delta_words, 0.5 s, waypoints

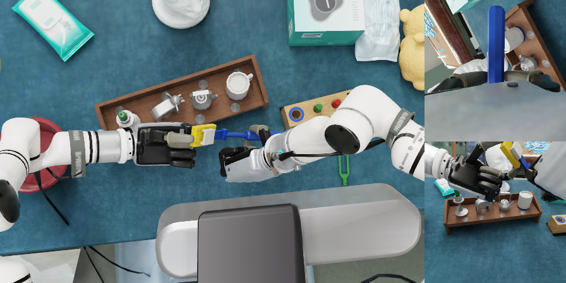R 72 866 150, -4 61 80, -36 74 -58, 15, tips -6 79 129, -6 121 135, -14 89 82, -31 89 77, -50 95 73. L -19 810 134, 78 -62 -9, 62 75 23, 55, tips -6 57 131, -5 133 139, 6 83 82, 24 84 76, 43 90 74. Camera 1111, 0 99 15, 100 0 0

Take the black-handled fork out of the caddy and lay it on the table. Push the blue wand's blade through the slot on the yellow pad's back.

R left 11 up 10 near 1 ccw 1 tipleft 1 close 15 L away 1 tipaway 0 close 48t500499500i500499500
